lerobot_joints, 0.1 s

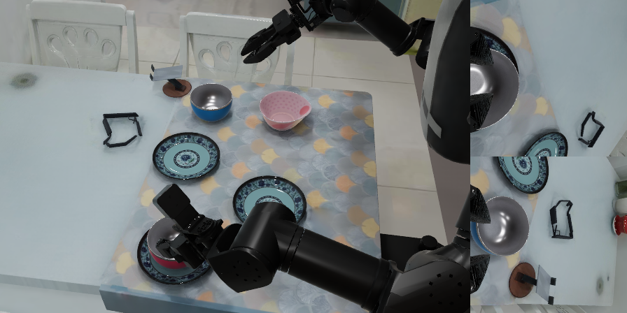R joints -1 -17 -18 -125 6 64 47, 504 -346 169, 76 26 -59, 30 -95 -3, 36. L joints -26 44 -19 -90 41 50 -27, 580 249 116, 56 -53 -64, -55 -81 20, 31. Camera 343 879 995, 11 -70 -70, -99 -15 0
{"right_j1.pos": -0.5, "right_j2.pos": -17.4, "right_j3.pos": -18.0, "right_j4.pos": -124.6, "right_j5.pos": 6.3, "right_j6.pos": 64.5, "right_j7.pos": 46.7, "right_grip.pos": 38, "left_j1.pos": -26.1, "left_j2.pos": 44.0, "left_j3.pos": -18.9, "left_j4.pos": -89.9, "left_j5.pos": 41.0, "left_j6.pos": 50.1, "left_j7.pos": -26.7, "left_grip.pos": 33}

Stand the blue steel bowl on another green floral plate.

{"right_j1.pos": -6.9, "right_j2.pos": -19.2, "right_j3.pos": -14.4, "right_j4.pos": -117.1, "right_j5.pos": 6.4, "right_j6.pos": 65.1, "right_j7.pos": 46.2, "right_grip.pos": 37, "left_j1.pos": -16.3, "left_j2.pos": 43.4, "left_j3.pos": -8.7, "left_j4.pos": -99.0, "left_j5.pos": 47.5, "left_j6.pos": 55.4, "left_j7.pos": -20.0, "left_grip.pos": 35}
